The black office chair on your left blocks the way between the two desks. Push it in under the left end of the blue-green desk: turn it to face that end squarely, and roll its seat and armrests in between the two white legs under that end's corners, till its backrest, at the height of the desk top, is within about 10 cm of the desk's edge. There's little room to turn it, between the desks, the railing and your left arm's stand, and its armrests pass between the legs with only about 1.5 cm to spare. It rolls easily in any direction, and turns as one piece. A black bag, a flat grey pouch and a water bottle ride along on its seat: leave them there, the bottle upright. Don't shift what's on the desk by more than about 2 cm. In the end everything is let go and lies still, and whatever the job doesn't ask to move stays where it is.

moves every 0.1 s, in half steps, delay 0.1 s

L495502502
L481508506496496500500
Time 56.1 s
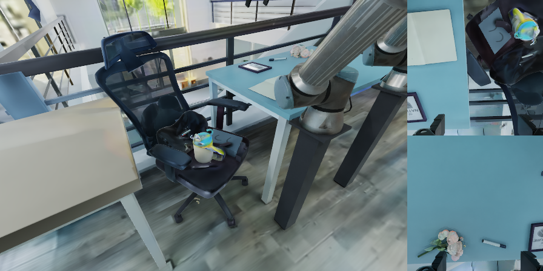C537 R713509572477589540412498453088 L551511482478589539412499453087

L458520512488492501500
L428534520480488499500
L392552524474484498500
L354574523466480496500
L319598517462476492500
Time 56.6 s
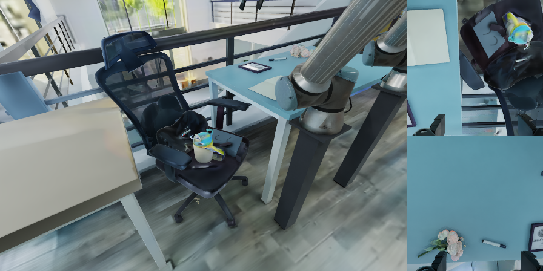C537 R713509572477589540412498453088 L544515484477592532414496450087

L286626502457472487500
L327606496465478489500
L307630475462476486500
L287658447462474481500
L327632451471478483500
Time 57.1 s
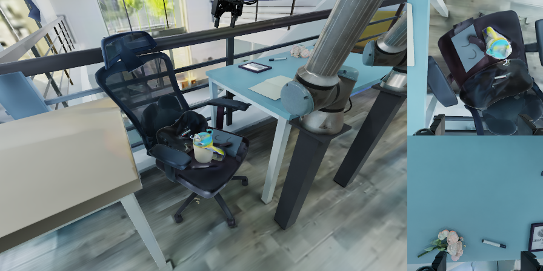C537 R713509572477589540412498453088 L516531485479597510420489441087

L303666419469474478500
L356628434477482484500
L333666400473478478500
L317704361472476470500
L351672378477480475500
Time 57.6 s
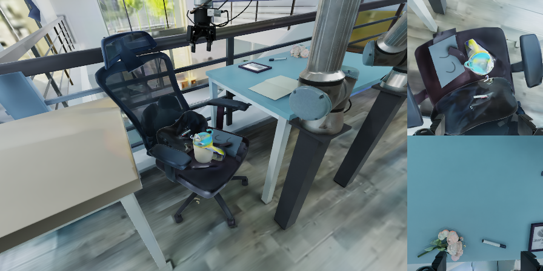C537 R713509572477589540412498453088 L490554475489599492426487434087

L343708341476476468500
L388656375483482476500
L386690340483478471500
L417646376488484479500
L415682339488480471500
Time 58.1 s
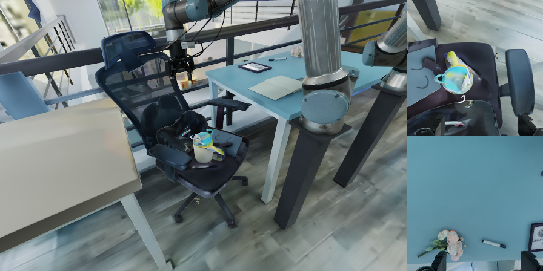C537 R713509572477589540412498453088 L468581454505598480433489427087

L423708309489478468500
L441672341491482473500
L453688322492482471500
L470688319494482472500
L480648358496486478500
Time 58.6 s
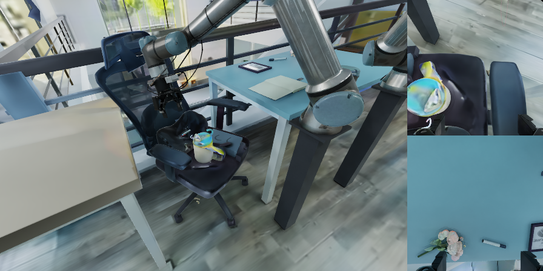C537 R713509572477589540412498453088 L458608429521595476439494421087

L490644360497486479500
L498626378498488481500
L502602403499490484500
L503570432499494488500
L503544459499496493500
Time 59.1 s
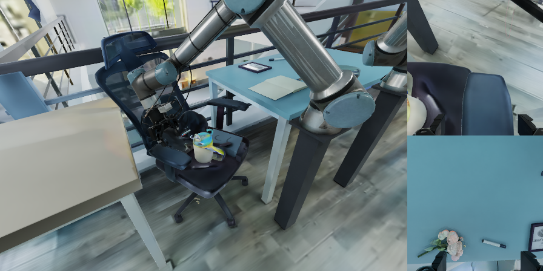C537 R713509572477589540412498453088 L456629409533591477444499417087

L502522479
L502512487
L501506494
L500504496
hold
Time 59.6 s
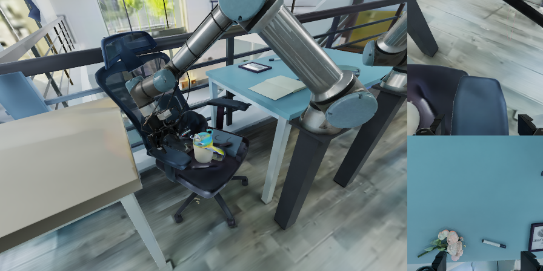C537 R713509572477589540412498453088 L456633406535591477445500416087

hold
hold
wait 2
L489502508501500503460
L479504514501500507460
L471506521504500511460
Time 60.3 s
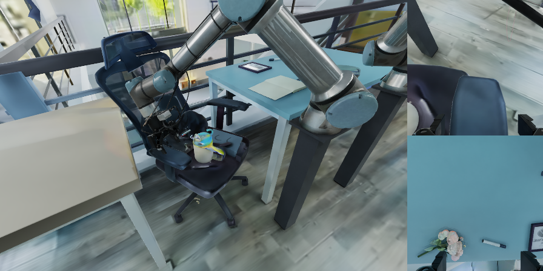C537 R713509572477589540412498453088 L456633405535591477445500416087

L464508527503500513490
L461508529504500513460
L460510531504500513460
L459510533504502513460
L459510533504502513460
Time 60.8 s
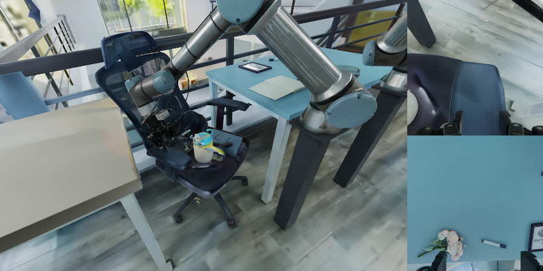C537 R713509572477589540412498453088 L451634409530593478445498416042

L469508527504502511463
L468508524504500511477
L467508526504500511490
L464508527504500511492
L462508530504500511500
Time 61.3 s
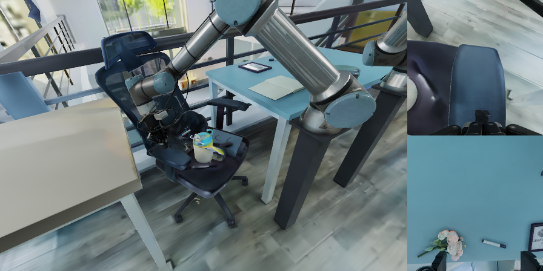C537 R713509572477589540412498453088 L446636412524595480445496417001

L460508531503500513500
L460510531504500513500
L460510531504500513500
L460510531504502513500
L467508526504502511500
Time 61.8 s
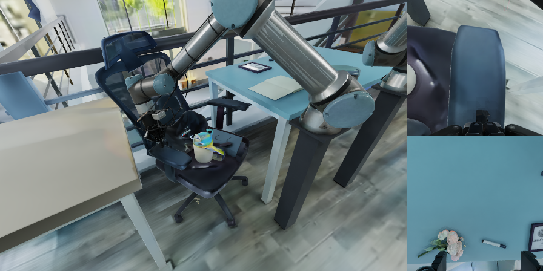C537 R713509572477589540412498453088 L440637417518597481445494417000

L467508526504502511500
L467508526504500511500
L464508527504500511500
L462508530503500513500
L460508531503500513500
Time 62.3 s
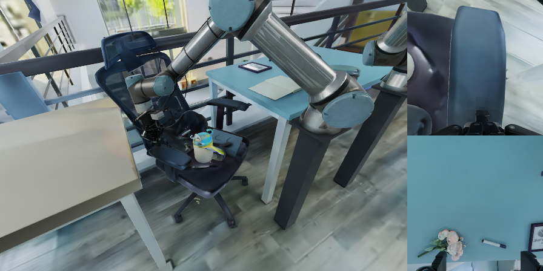C537 R713509572477589540412498453088 L435638420513598483445493417000

L460508531503500513500
L460510531504500513500
L460510531504502513500
L468508524504502511500
L470506525504502511500
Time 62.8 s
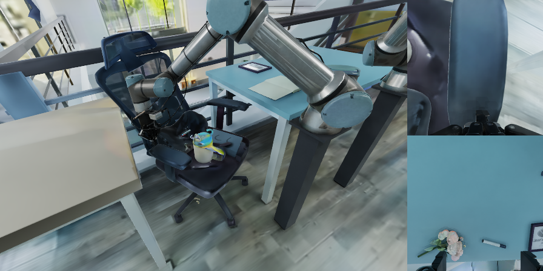C537 R713509572477589540412498453088 L429640424506599485445490417000

L470506523502500510500
L471506521502500510500
L473506522503500508500
L474506521503500508500
L477506520503500508500
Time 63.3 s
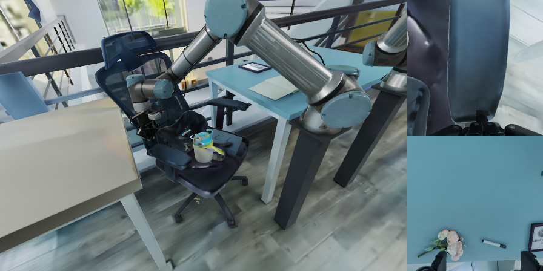C537 R713509572477589540412498453088 L424641428501599486445489417000

L478504518503500508500
L480504517502500505500
L481504515502500505500
L484504514
L485502512502500505500
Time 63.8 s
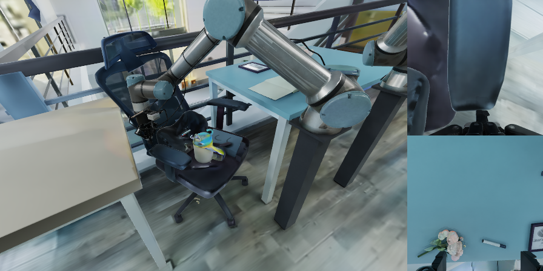C537 R713509572477589540412498453088 L421641430498599487446488417000

L487502512
L488502510
L488502510
L491502509500500504500
L491502509
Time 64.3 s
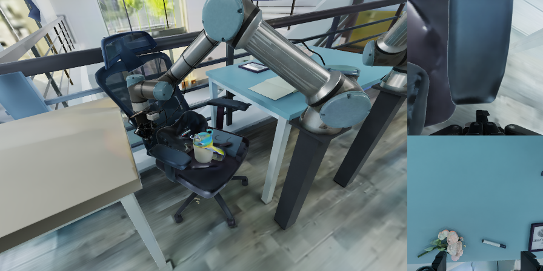C537 R713509572477589540412498453088 L419642431496599487446487417000

L492502507
L494502508
L494502508501502503500
L492502507
L492502507
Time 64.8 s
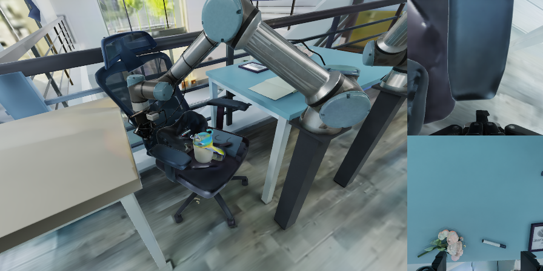C537 R713509572477589540412498453088 L418642432495599487446486417000

L492502507
L492502507501500503500
L494500508
L494500508
L495500506
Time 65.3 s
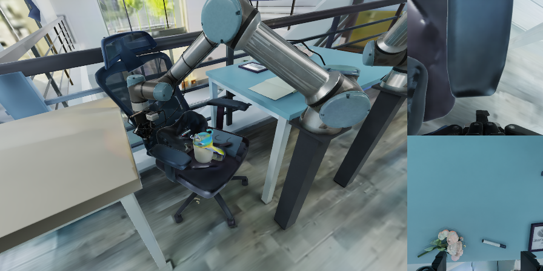C537 R713509572477589540412498453088 L417642433494599488446486417000

L496500504
L497500505
L498500504
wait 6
L501512498
L501524498
L502536496
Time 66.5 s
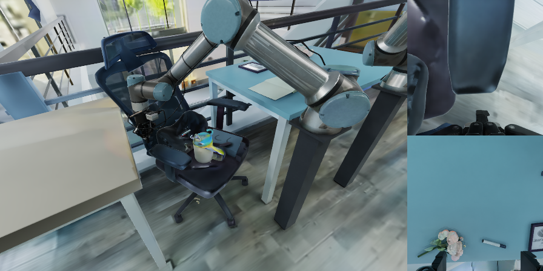C537 R713509572477589540412498453088 L417643433493599488446486417000

L504544497
L504548496
L504548496
L504550496
L509548491
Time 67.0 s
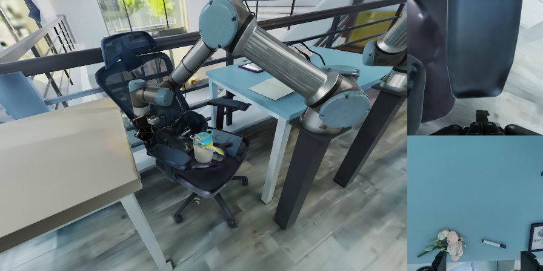C537 R713509572477589540412498453088 L417649433493599488446486417000

L513546487500502500500
L517544484
L522534482
L525526481
L530516479500498500500
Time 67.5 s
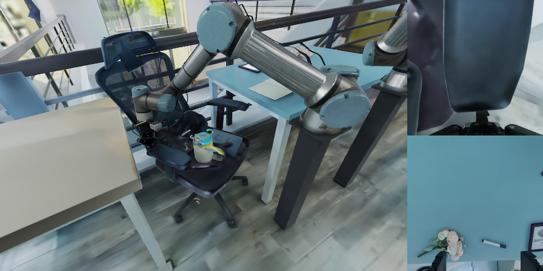C537 R713509572477589540412498453088 L419655432492599488446486417000

L535510479503496499500
L538502479503494499500
L543500477503492499500
L545498478503490499500
L547498479503490499500
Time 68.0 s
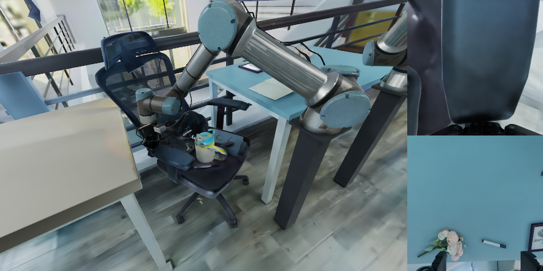C537 R713509572477589540412498453088 L424657429493599489447487416000

L541498480501490498500
L543498481501490498500
L543498481501490498500
L546498480503490499500
L547498481503490499500
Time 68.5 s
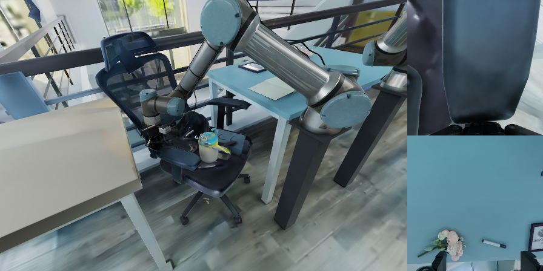C537 R713509572477589540412498453088 L430657426494599489451487413000

L547498481503490499500
L548498480503490499500
L547498481503490499500
L547498481501490498500
L547498483501490498500
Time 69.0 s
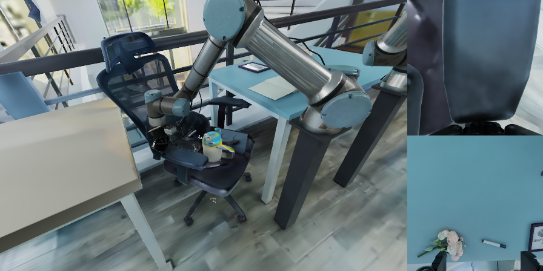C537 R713509572477589540412498453088 L437657424495599490456489411000

L548498484501490498500
L548498484503490499500
L550498485503490499500
L546498485503492499500
L545498487503492499500
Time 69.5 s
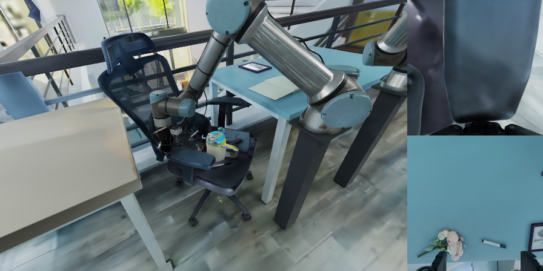C537 R713509572477589540412498453088 L444657422496599491460490409000

L545498487503490499500
L538498488503492499500
L537498489501492498500
L534498490501492498500
L518490496
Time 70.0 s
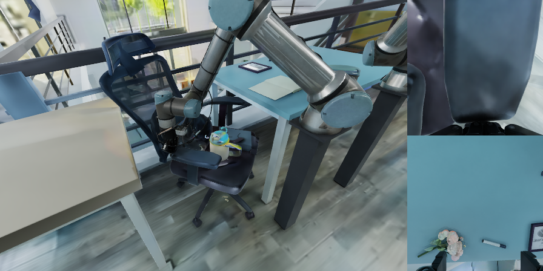C537 R713509572477589540412498453088 L450657420496600491464491407000

L504482500
L495470502
L492462503
L491454504503500499500
L492450503
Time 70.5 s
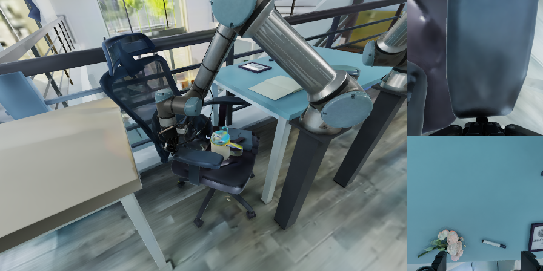C537 R713509572477589540412498453088 L451654420497600491466491406000

L492448503
L493448501
L493448501
L493448501503500499500
L502450496504500497540
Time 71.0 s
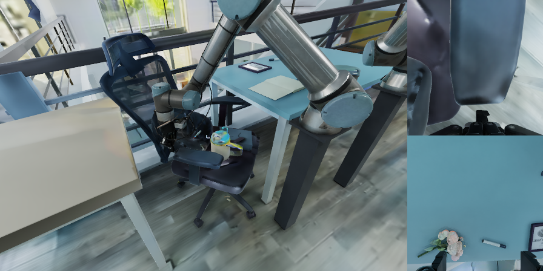C537 R713509572477589540412498453088 L450647420498600492466492406000

L509452491503500495540
L515454488502500492540
L520456483503500490540
L522456482501500489540
L523456480503500490540
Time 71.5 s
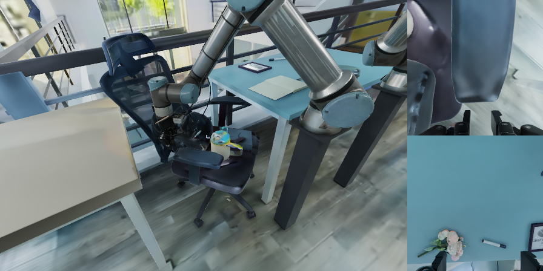C537 R713509572477589540412498453088 L451641419501600493466494406034

L521460481503500490540
L516470486502500492540
L512480490500500496537
L505486494501500498523
L504492497501500498510
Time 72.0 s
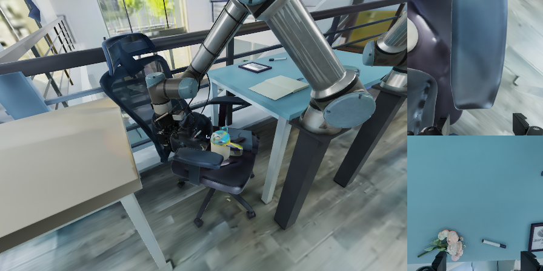C537 R713509572477589540412498453088 L454636417505600494466496406078

L501494498500500500507
L501496498
hold
hold
hold
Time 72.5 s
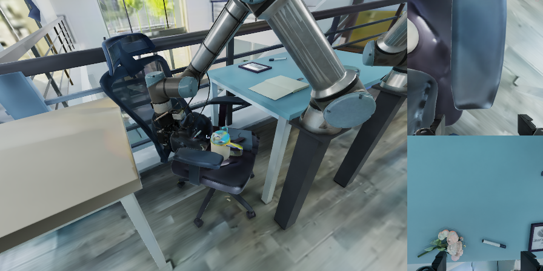C537 R713509572477589540412498453088 L454635417505600494466496406087

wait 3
L522502491499500493500
L579502468495500479500
L651498439489500459500
L717488416484500443500
L746478407483498436500
L696480426488498449500
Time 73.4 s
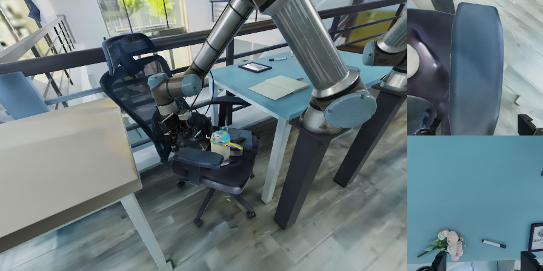C537 R713509572477589540412498453088 L469635410519598490465498406087

L659478441489498459500
L600484465494500472500
L559490480497500483500
L532494489498500490500
L515498496
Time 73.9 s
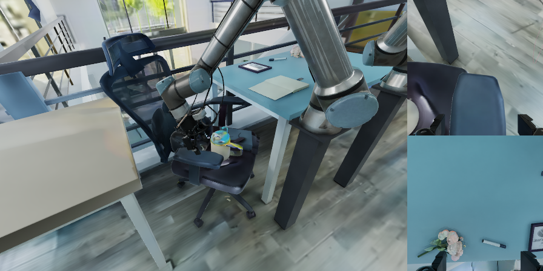C537 R713509572477589540412498453088 L491632402539591485465500406087

L507498499
hold
hold
hold
hold
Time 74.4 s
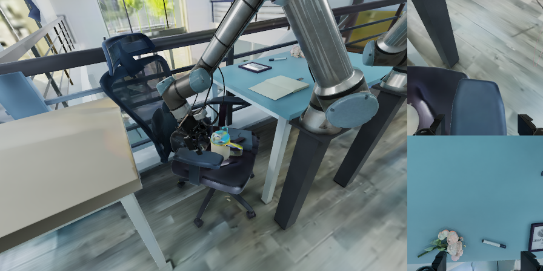C537 R713509572477589540412498453088 L493632402540590485465500406087

hold
L503512499
L508522497
L513534496
L517542493
L520546492
L520546492
L520546492
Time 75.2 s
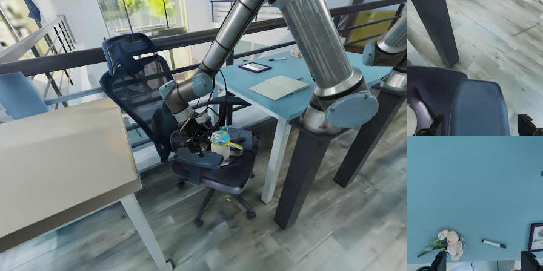C537 R713509572477589540412498453088 L495636401540590485466500406087

L520546492
L520546492
L521546490
L521548490
L521546490
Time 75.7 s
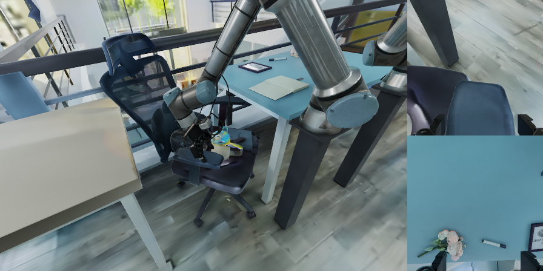C537 R713509572477589540412498453088 L497643400540590485466500406087

L520546492
L520546492
L517538493
L515532496
L515526501
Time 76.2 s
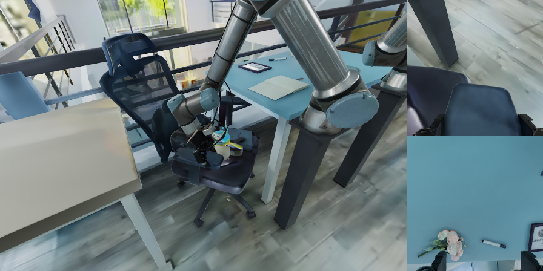C537 R713509572477589540412498453088 L500649399540590485466500406087

L518518509500498500500
L521512515
L526508524500494500500
L531506531500492500500
L532504534500492500500
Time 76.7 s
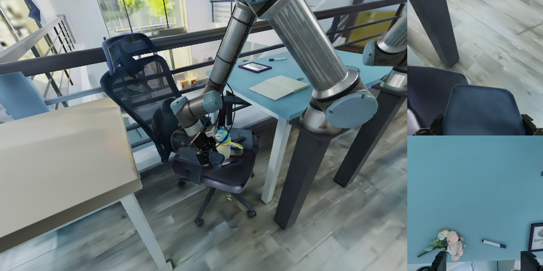C537 R713509572477589540412498453088 L503651401540590486467500406087

L533502537500492500500
L525502530502494501500
L525500530502494501500
L526500533502492501500
L528500534500492500500
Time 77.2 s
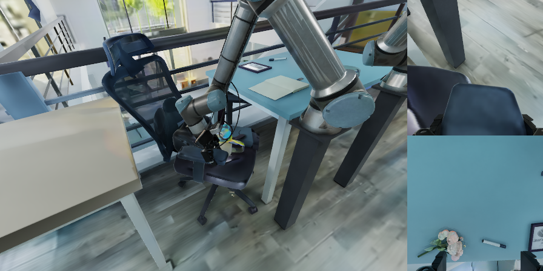C537 R713509572477589540412498453088 L507652405541590487471500404087

L530500538500492500500
L529500539500492500500
L531500540500490500500
L531500540500490500500
L524500532500492500500
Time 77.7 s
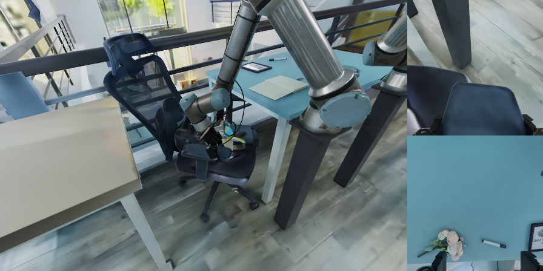C537 R713509572477589540412498453088 L512652410541590489475500403087

L520500528500494500500
L517500524
L509496513
L502492505
L492482503
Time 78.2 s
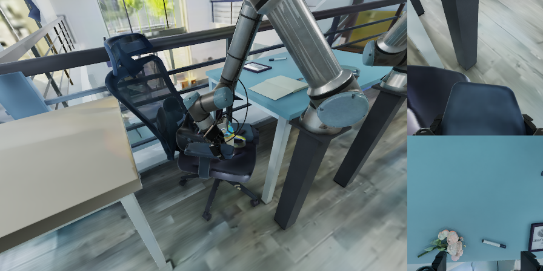C537 R713509572477589540412498453088 L515652414542590490478500402087

L486472502
L483464503
L480458504
L479456503
L478456504
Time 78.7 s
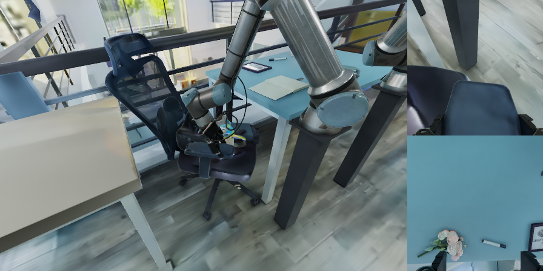C537 R713509572477589540412498453088 L514648415542590491478500402087

L478456504
L480460504
L480460504499500502460
L479460503499500502460
L479458503499500502460
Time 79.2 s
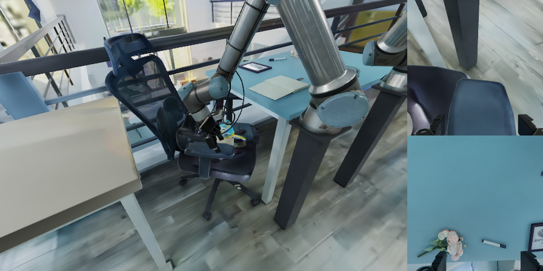C537 R713509572477589540412498453088 L511641416542590491478500402087

L479456503
L479454503500500500460
L480460504500500500460
L486470502500500500460
L488482501500500500460
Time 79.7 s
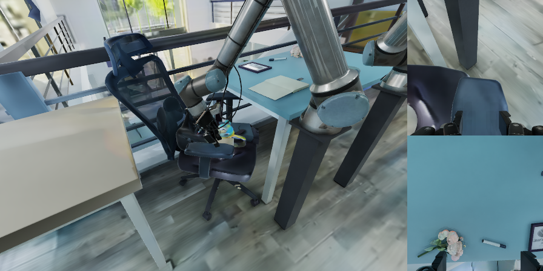C537 R713509572477589540412498453088 L508635416541590491478500402042

L494490499502500501463
L496494500502500501477
L496498498500500500490
L498498499500500500493
hold
